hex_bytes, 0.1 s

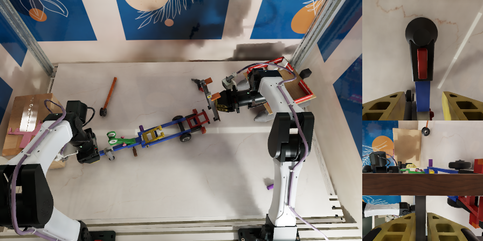R 119 760 481, -96 26 -7, 25 96 8, 9. L -314 845 326, 5 100 3, -35 0 93, 33. Camera 905, 0 88 48, 100 0 0

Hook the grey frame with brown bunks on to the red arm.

800800800800800800FFF7FC7FE825800800800A56
